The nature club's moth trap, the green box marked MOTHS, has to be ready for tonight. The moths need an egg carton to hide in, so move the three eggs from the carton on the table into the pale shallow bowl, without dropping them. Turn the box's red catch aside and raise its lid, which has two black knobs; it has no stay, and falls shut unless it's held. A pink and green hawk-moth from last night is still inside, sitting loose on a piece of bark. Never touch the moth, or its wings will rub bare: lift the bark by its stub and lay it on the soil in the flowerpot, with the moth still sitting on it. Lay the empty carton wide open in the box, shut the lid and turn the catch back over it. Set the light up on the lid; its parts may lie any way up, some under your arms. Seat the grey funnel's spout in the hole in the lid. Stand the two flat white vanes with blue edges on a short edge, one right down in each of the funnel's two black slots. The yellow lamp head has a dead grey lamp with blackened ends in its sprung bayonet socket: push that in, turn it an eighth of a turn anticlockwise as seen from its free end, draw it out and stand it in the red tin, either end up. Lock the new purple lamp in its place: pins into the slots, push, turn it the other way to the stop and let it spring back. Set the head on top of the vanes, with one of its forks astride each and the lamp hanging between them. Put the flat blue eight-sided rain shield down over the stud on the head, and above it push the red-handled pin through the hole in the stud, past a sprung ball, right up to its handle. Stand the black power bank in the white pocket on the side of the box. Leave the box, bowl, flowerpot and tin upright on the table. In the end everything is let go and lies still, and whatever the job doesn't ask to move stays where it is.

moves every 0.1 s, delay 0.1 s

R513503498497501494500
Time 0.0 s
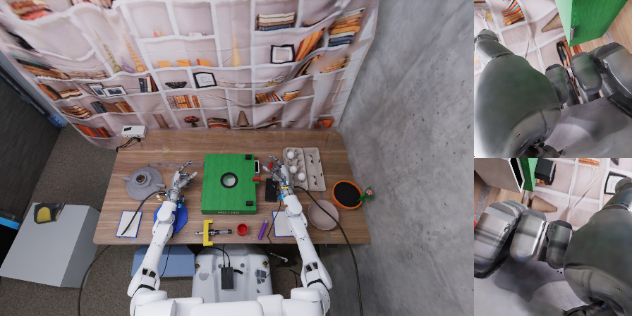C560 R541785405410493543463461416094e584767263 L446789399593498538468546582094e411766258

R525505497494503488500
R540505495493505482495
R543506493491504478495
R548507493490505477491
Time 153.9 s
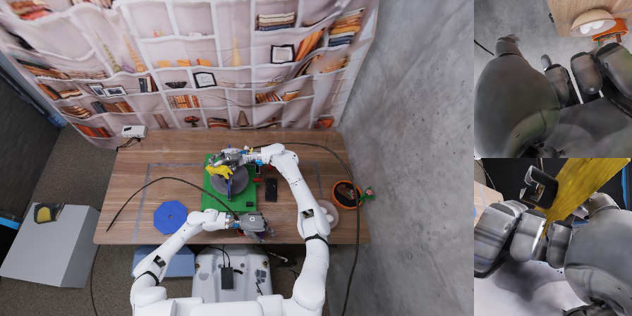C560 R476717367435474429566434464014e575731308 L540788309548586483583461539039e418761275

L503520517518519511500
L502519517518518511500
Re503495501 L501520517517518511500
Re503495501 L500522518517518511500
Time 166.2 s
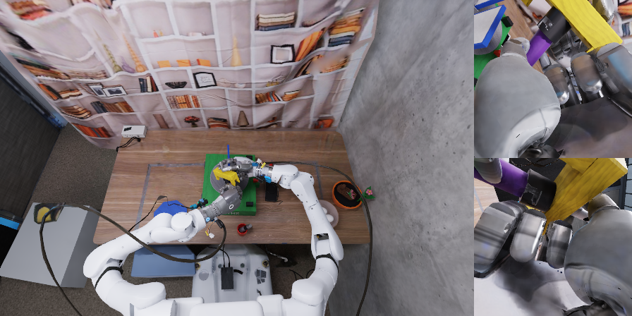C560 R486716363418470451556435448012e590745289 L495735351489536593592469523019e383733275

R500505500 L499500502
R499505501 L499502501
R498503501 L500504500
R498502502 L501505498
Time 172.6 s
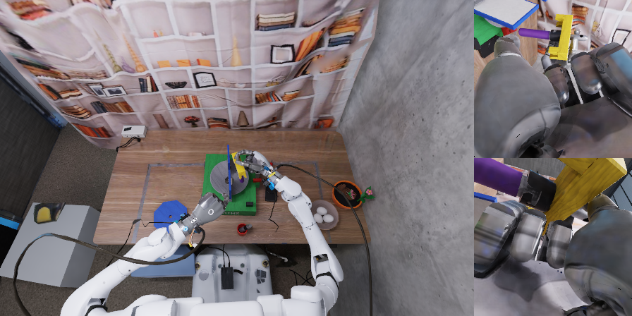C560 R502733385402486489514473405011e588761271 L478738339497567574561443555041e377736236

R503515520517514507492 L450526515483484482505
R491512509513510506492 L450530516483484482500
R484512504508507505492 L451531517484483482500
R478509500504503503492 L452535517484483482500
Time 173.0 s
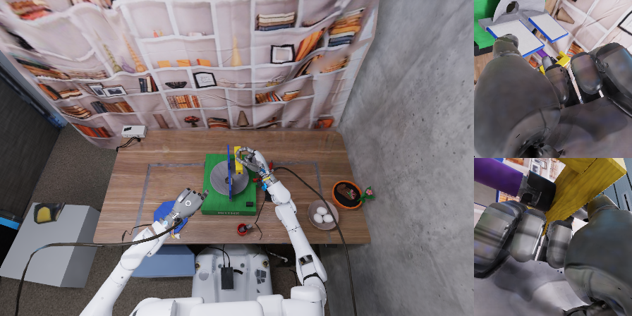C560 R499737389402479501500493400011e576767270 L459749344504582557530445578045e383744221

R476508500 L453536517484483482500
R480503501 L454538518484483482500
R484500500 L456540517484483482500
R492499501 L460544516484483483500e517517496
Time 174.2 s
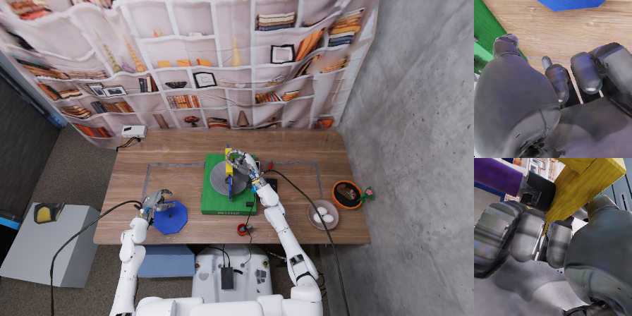C560 R490740388402478502500494400011e569769271 L416803360548586514445517582045e400762222

R500498501 L488538508488489488500
R500498501 L493521505493494494500
R501498501 L498507502498498498500
R501498501
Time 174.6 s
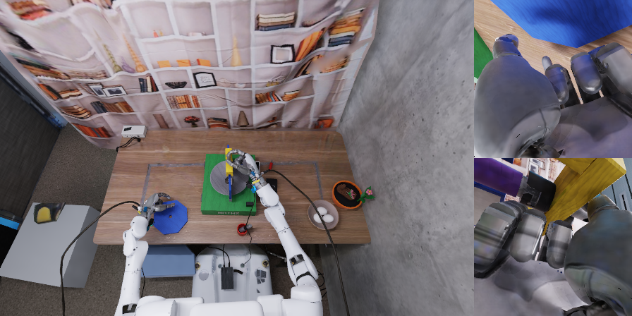C560 R490740389402478502500494400011e569769271 L413813361556582511440531574045e403765227

R500498501
R500498501
R500498501
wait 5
R500503500
R500507500499499501492
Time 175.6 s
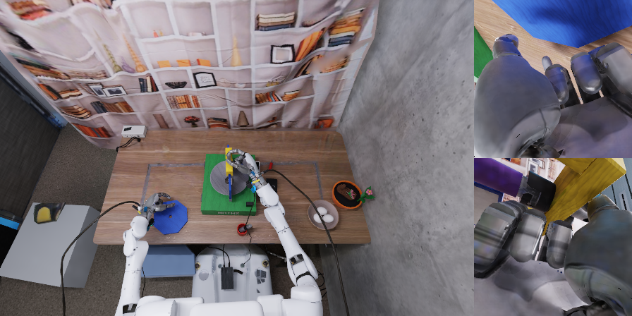C560 R490740389403478502499494400011e569769271 L413813361556582511440531574045e404765227

R499510500
R498511500499498501492
R499511500
R500511501
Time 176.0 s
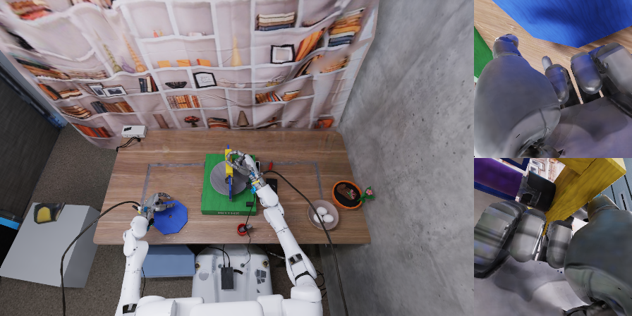C560 R490744389403477500502493400011e568769271 L413813361556582511440531574045e404765227

R500510500
R499510500
R499511500
R499511500
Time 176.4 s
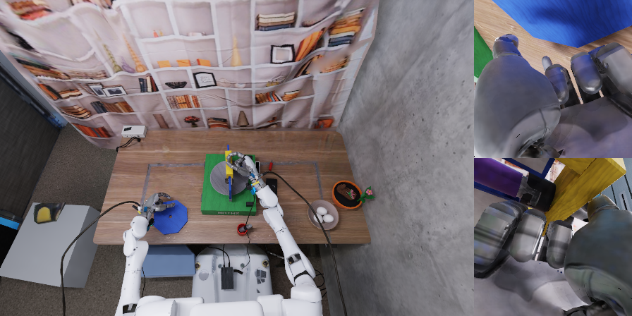C560 R490748389403476500502493400011e567769272 L413813361556582511440531574045e404765227

R500509499
R500508499
R500505500
R499502500
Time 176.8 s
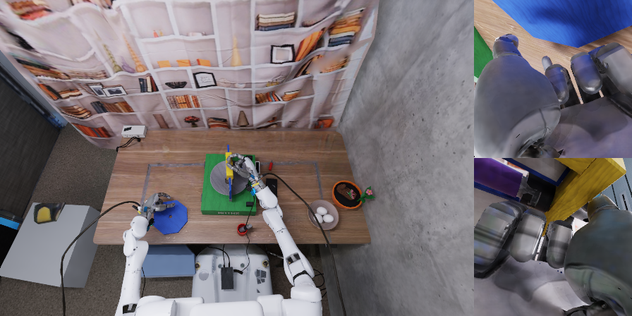C560 R490750389403476500502493400011e566769272 L413813361556582511440531574045e404765227

R499502500
R499502499
R499502499
R499502499
R499502499
R499502500
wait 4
R500501500500500500529
R500501500500500500529
R500501500500500500518
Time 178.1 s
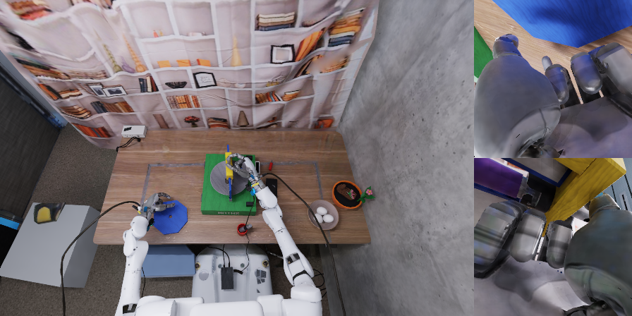C560 R490751389403476500502493400032e565769272 L413813361556582511440531574045e404765227

hold
hold
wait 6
L501507500
L502515500
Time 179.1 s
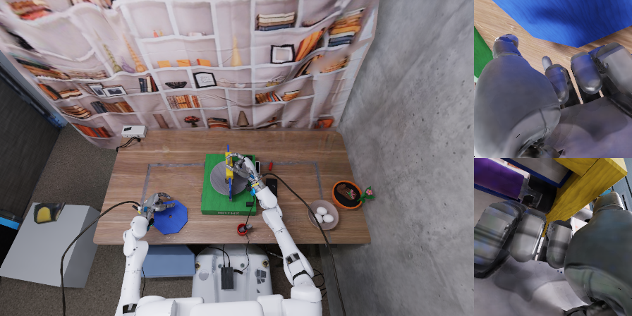C560 R490751389403476500502493400034e565769272 L413814362556582511440531574045e404765227

L503519500
L502518499
L501512497
L501508493
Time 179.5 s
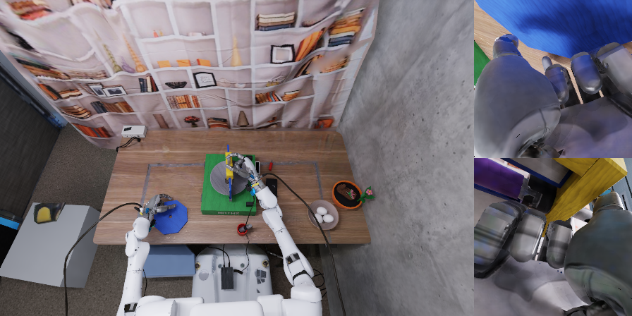C560 R490751389403476500502493400034e565769272 L413820362556582511440531574045e405765227

L502505487
L502503482
L501502475
L501503470
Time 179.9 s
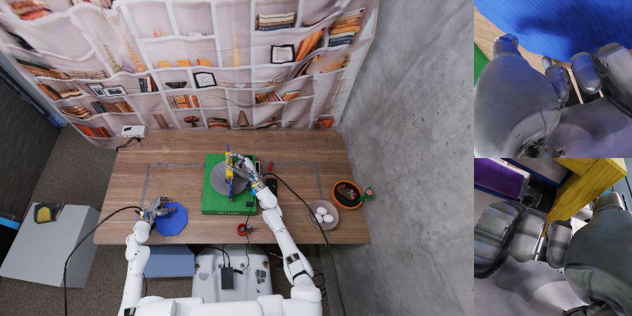C560 R490751389403476500502493400034e565769272 L414820356556582511440531574045e406765221

L501504467
L502504467
L501505468
L501505468
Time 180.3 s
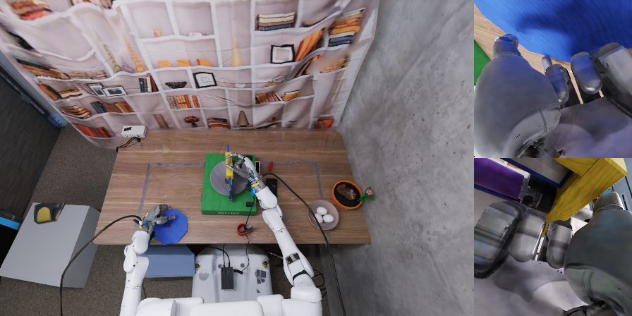C560 R490751389403476500502493400034e565769272 L415819345556582512440530574045e407762211

L501505475
L501505482
L500506490
L500506494
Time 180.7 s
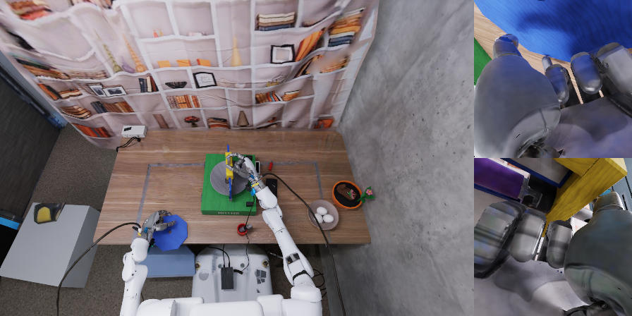C560 R490751389403476500502493400034e565769272 L416819339556582512440530574045e408761205

L500506495
L500506495
L500506496
L500506496
L500506496
L500506496
L500506496
L500505496
L500505496
L500505496
L500505496
L500505496
R510499499 L500498501
R520498499 L499491506
R530500501502500493500 L507482501503502498500
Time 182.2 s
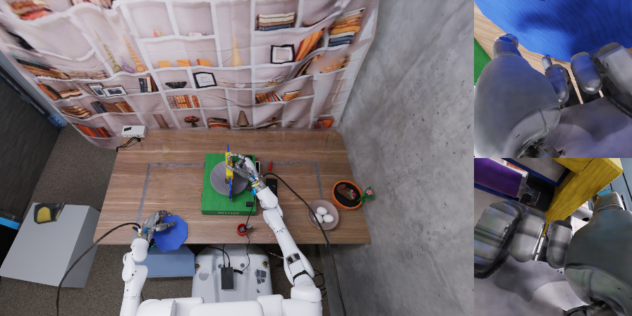C560 R493750389403476500502493400034e568768272 L416819339556582510440532573045e408760204

R533502501505499487500 L515473496510504497500
R533502503510499481500 L522470484515507495500
R529502504512498477500 L525471474517508493500
R529504504513498475500 L517476465518506491500
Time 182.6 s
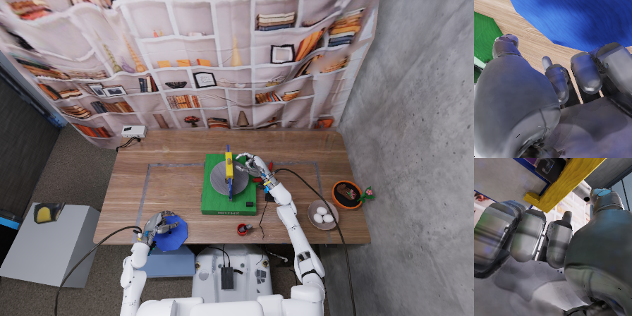C560 R505753389400502495505505400034e578764275 L425809333563575519449522583045e411758198

R529504504514499475500 L509478460518504490500
R528505502514499476509 L495483457517500490500
R527505501514499476509 L486486457516498489500
R527505500515499476508 L476492458512494488496
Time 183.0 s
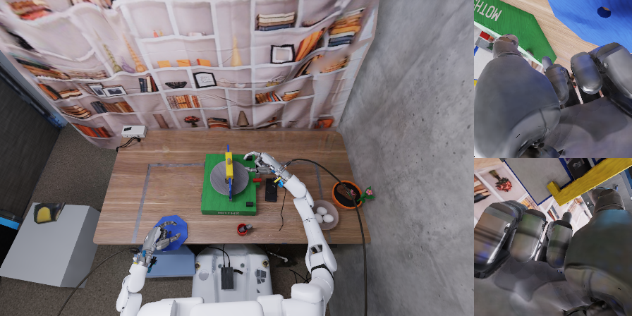C560 R515756389408538497513523403041e588756279 L427801316574558534454507588045e415753188

R527505498515500477505 L470495461509492488500
R527506497516500478507 L466499465507490488500
R526507495517499478506 L463502468505488488500
R525507495517499478509 L462505471501486485500
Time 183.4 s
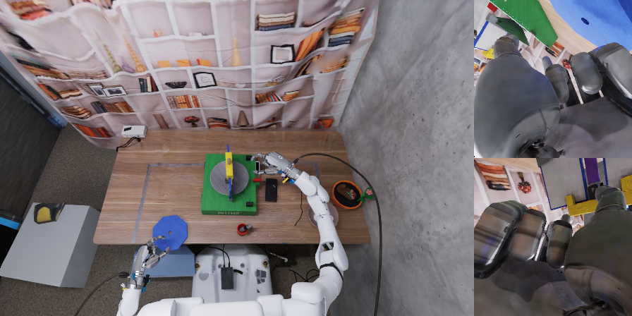C560 R526761388426566509525539411049e596749279 L414801301577540550443507582044e418752185

R525508494517499478507 L462508472499485484500
R523509491518498479510 L466511475496484482495
R523511490518498480508 L469512479494484480495
R522513489518497480510 L477514484492485480500
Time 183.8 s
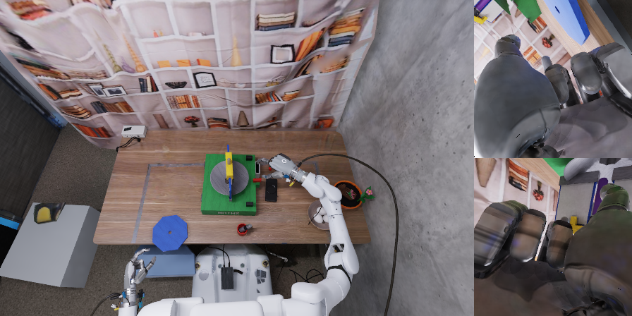C560 R536766386449582528541551425062e603744276 L398805290571522567430528565038e420749181

R521514488518496480508 L481513489491486479500
R520515487518495480510 L487510494491487478500
R519517487518495480508 L492509497490487478500
R517520486517493481510 L499509501490488477500
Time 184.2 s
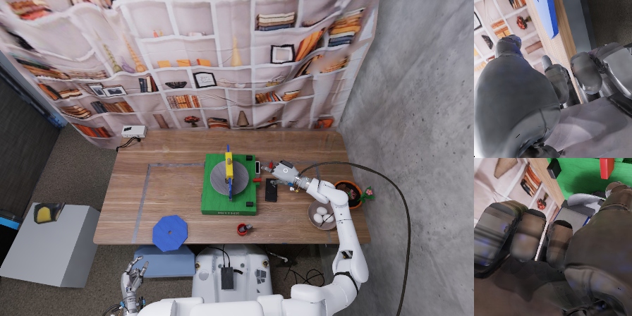C560 R545774382472583549562554443074e608742269 L391812286561512579432559544038e422742175

R515524486516492480507 L503508503491490477500
R514528487515492479509 L508507507491491476500
R511530487515491479507 L510507509491491476500
R508536489513489479500 L516505512492492476500
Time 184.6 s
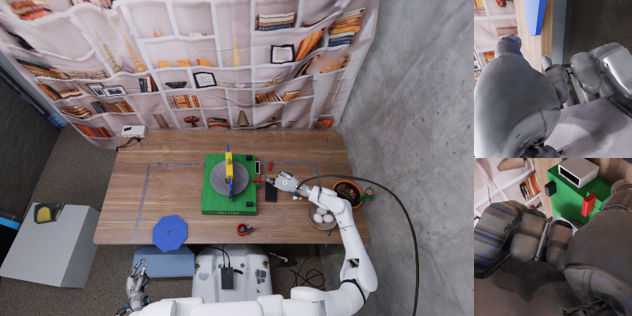C560 R553785379491574566583543464086e612740263 L393819286550503586453585524038e422735170

R505542490510488478500 L519506514492492475500e489491498
R501547494507488477500 L523505517493493475500e488495501
R497549499505488476500 L527505518494495475500
R493544503502491480500 L524504517495495478500
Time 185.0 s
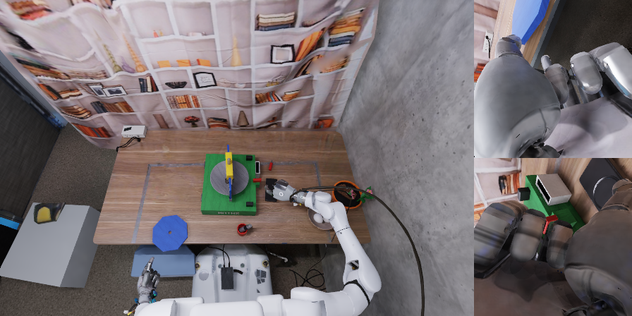C560 R556804377504565575597514483086e612739263 L401824290540496592487599510038e419733169

R490538505500493484500 L518502516496496483500
R494521504499496492500 L508498512499498491500
R496506501 L500495508
L497495505
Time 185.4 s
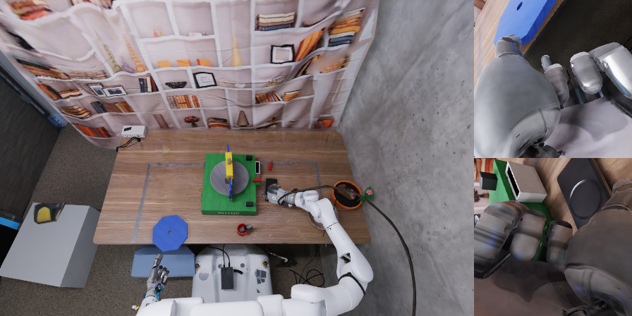C560 R554813379508564576599501489086e609741268 L406825294536494593503600506038e418734170

L497496505
L497496505
L498496505
L498496504
L498496504
L498496504
L498496504
L498496504
L498496504
L498497503
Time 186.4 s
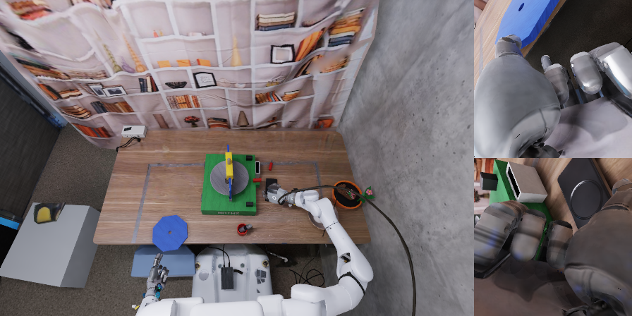C560 R554813379508565576599501489086e609740268 L406825294536493593503600506038e418734170

L498499502
L498499501
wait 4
L504500509
L508499518
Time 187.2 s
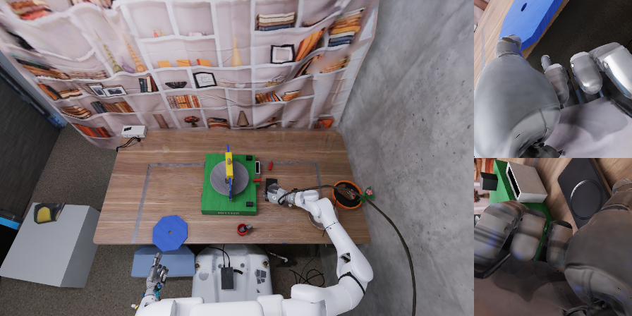C560 R554813379508565576599501489086e609740268 L405825295535494593502600506038e418735171

L511498520
L509498516
L508499512
L507499512
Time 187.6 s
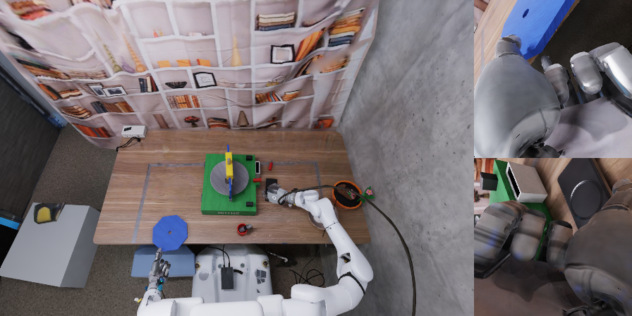C560 R554813379508565576599501489086e609740268 L408824302535493593502600507038e418738173

L506500507
L504500503
L503500500499500500463
L502500500499500500463
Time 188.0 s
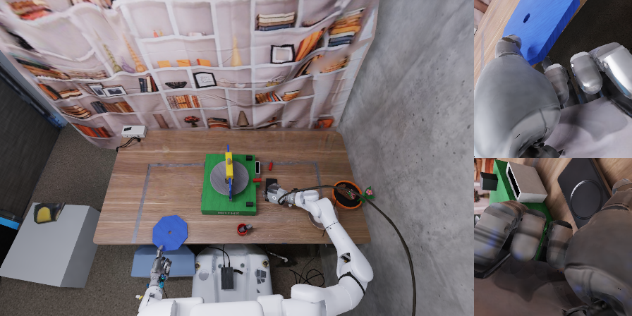C560 R554813379508565576599501489086e609740268 L408824304535493593502600506009e418739174

L503500500500500500494
L502500500500500500494
L502500500500500500494
L502496501
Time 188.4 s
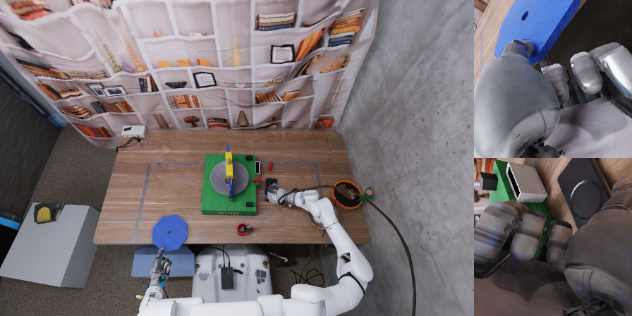C560 R554813379508565576599501489086e609740268 L409824304535494593502600506009e418739174

L502493501
L502482501
L500474500
L500481501
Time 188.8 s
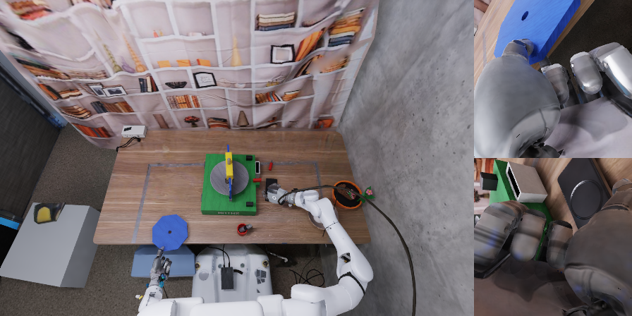C560 R554813379508565576599501489086e609740268 L409818304535494594502600506009e418737172

L500493500
hold
hold
hold
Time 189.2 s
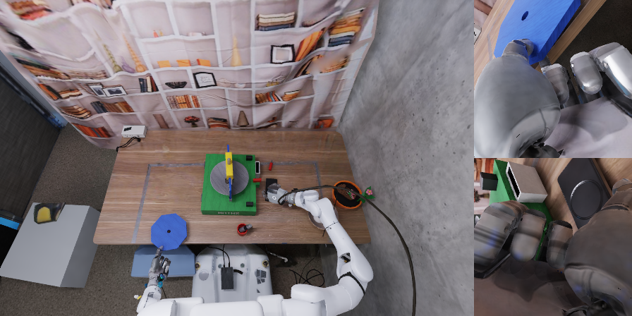C560 R554813379508565576599501489086e609740268 L409816304535494593502600506009e417735171

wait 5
L510490505502504500494
L520480510504507501494
L530468515506510501494
L535463517507512501494
L537460519507513501494
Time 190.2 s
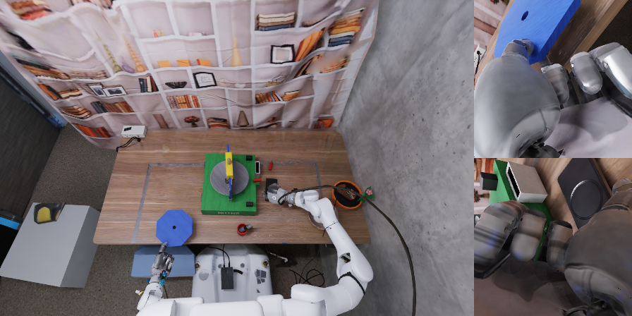C560 R554813379508565576599501489086e609740268 L420805309547487587503599513009e414734172

L534460520506512501494
L532459522506512501494
L531457524507513501494
L529456526507513501494
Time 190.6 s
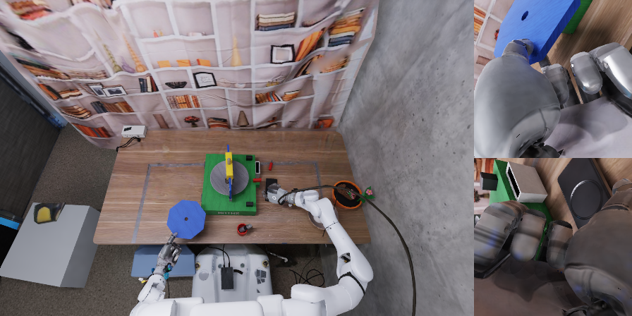C560 R554813379508565576599501489086e609740268 L433789318562481576505598521009e407734176

L528456526507512500494
L526456528507512500494
L524456530506513500494
L522455532506513501494
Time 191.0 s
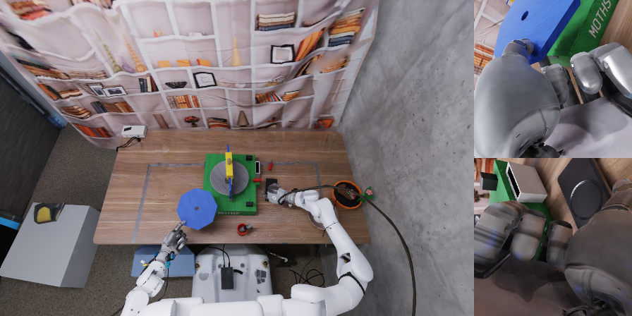C560 R554813379508565576599501489086e609740268 L445773328574475562510596526009e397737187

L520454534507512501494
L519454535506512500494
L516456536505512500494
L513456539505512501494
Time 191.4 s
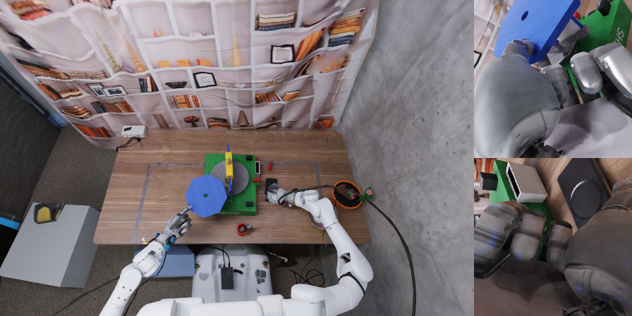C560 R554813379508565576599501489086e609740268 L454756341584471545517594530009e385738207

L512457540504512501494
L511458542503511501494
L510460543502511500494
L509461545501512501494
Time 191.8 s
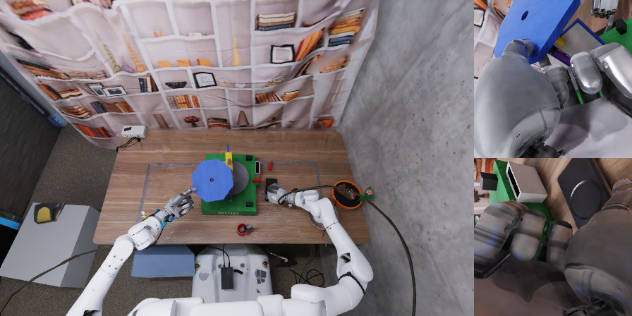C560 R554813379508565576599501489086e609740268 L459739356591469529523593529009e375731232

L507464547500511502494
L506468551498511504494e507487577
L508473554495512506494e522507586
L521485553490513510494e533501599
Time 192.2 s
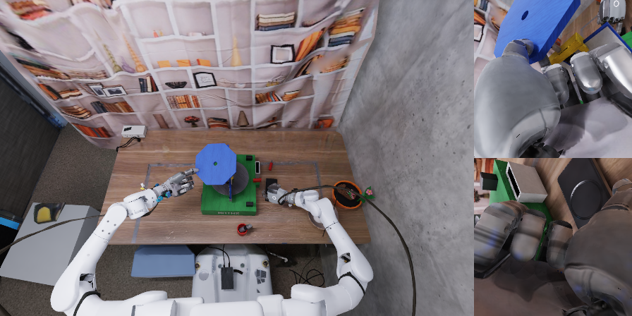C560 R554813379508565576599501489086e609740268 L461730372595473516523595521009e374721260

L531495553486513514494e542480606
L537514536485510517494e537473584
L537529519487506518494e529472558
L521525507494502511494
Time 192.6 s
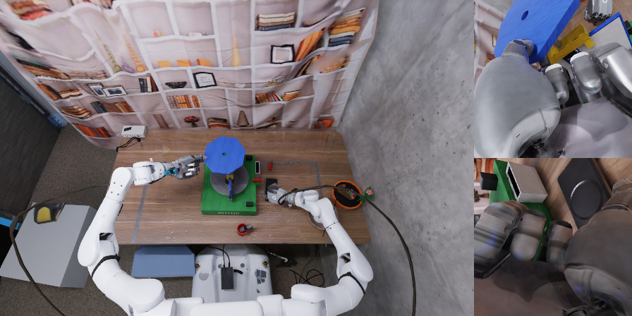C560 R554813379508565576599501489086e609740268 L473735386599493508507600501009e383719285

L505519503498500504494
L499510502
L499503501e497495499
Le497494499
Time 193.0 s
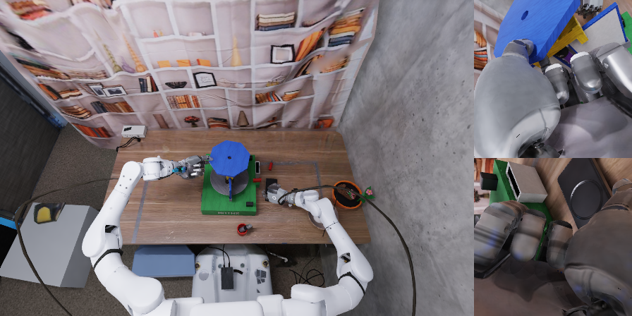C560 R554813379508565576599501489086e609740268 L475739386600496508504600498009e386716290

L499501502
hold
hold
hold
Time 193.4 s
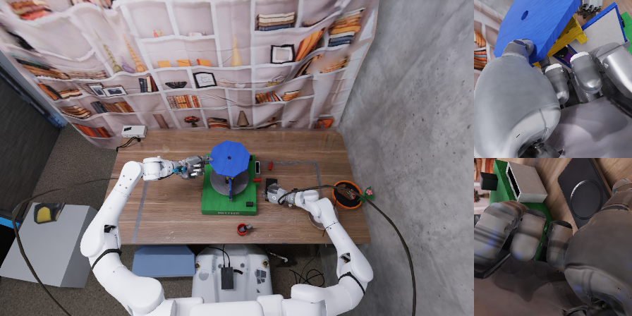C560 R554813379508565576599501489086e609740268 L474739386600497508503600499009e385715290

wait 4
L498502502499499500494
L496504504
L497506503
L498508502499500500494e498493501
L499510500e498493500
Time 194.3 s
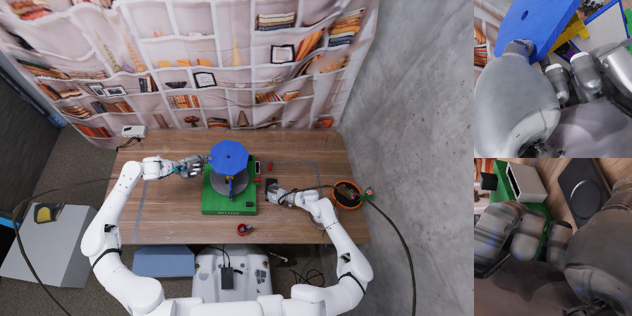C560 R554813379508565576599501489086e609740268 L474741387600496509504600498009e385715290

L498511501
L499511500
L499512500
L499516500
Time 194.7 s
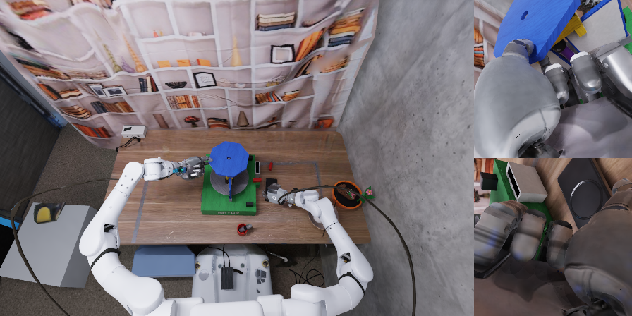C560 R554813379508565576599501489086e609740268 L473745388600497509503600497009e385715289

L500517500
L499516499
L499513499
L500509500
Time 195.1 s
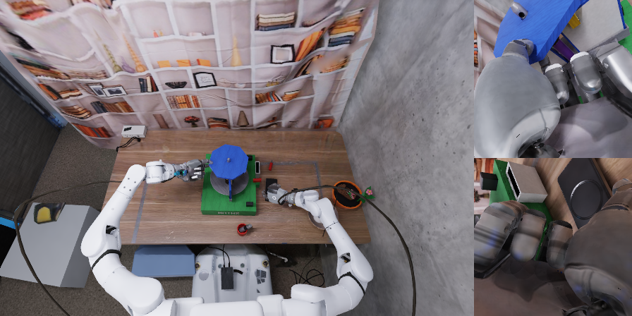C560 R554813379508565576599501489086e609740268 L473751387600497509503600497009e385717289

L500506500
L500502500
hold
hold
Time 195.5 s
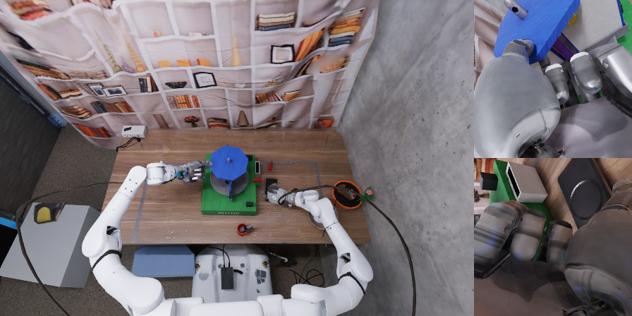C560 R554813379508565576599501489086e609740268 L473753387600497509503600497009e385718288

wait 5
L500501500500500500530
L500502500500500500530
L499502500500500501519
L499503500
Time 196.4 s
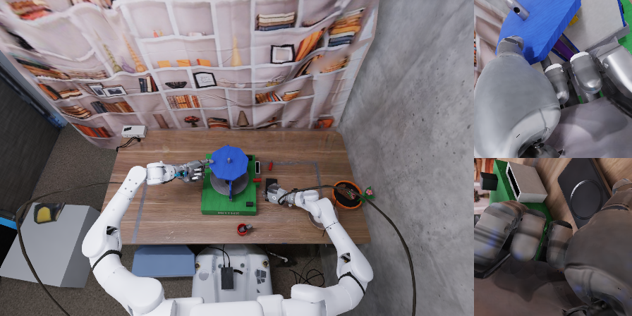C560 R554813379508565576599501489086e609740268 L473753388600497509503600497033e385718288

L500503500
L500502499
L500502499
L500503499
L500502499
L500502499
L500502499
L500502499
L500502499
L500502499
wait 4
R498508499
R497517498
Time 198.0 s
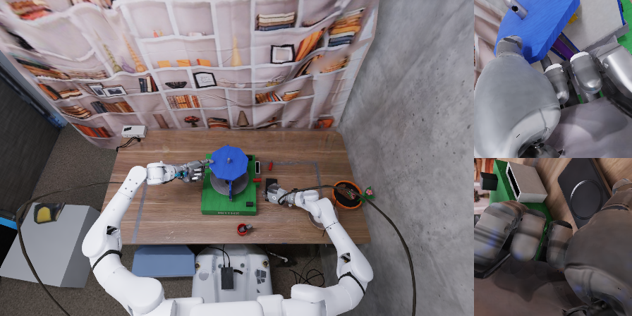C560 R554814379508564576599501489086e609741268 L473753387600497509503600497034e385718289

R497520497
R498519497
R499511498
R499505499
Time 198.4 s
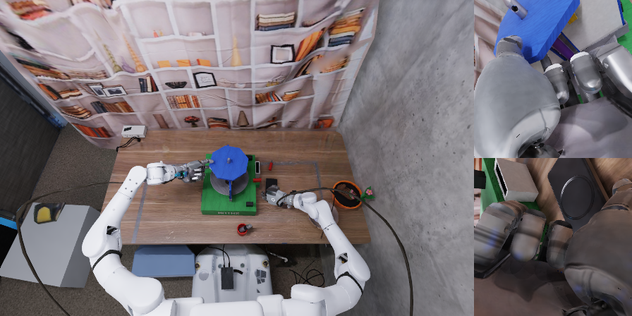C560 R553820378508565576599501489086e608743269 L473753387600497509503600497034e385718289

R499501500500499500460
R499500500500499500460
R499500500500500500460
R499500500500500500460
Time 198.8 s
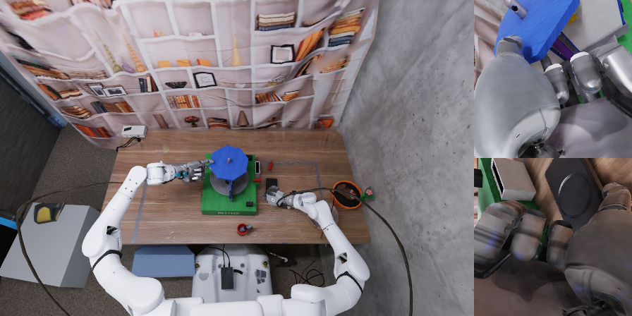C560 R553821378508565576599501489065e608743269 L473753387600497509503600497034e385718289

R499500500501500500460
R499495500
R499490500
R500476501
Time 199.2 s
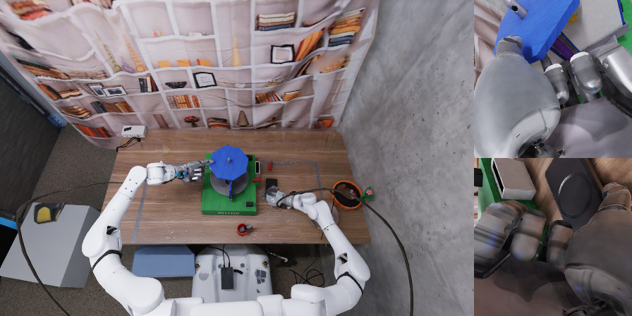C560 R553820377508565576599501489065e609742268 L473753387600497509503600497034e385718289

R500463503
R500471505
R499486505
R499497502
